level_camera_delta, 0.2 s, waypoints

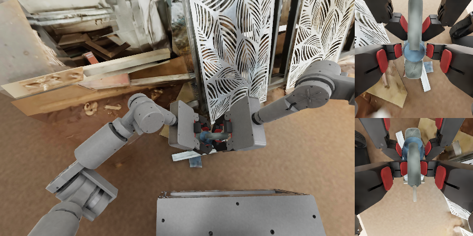R 207 713 161, -21 98 1, 6 0 100, 18. L 171 733 164, 61 79 -5, -7 -1 -100, 59. Camera 941, 2 94 35, 100 -2 0

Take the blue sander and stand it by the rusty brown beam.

R500499500500500500534 L499501500500500500489
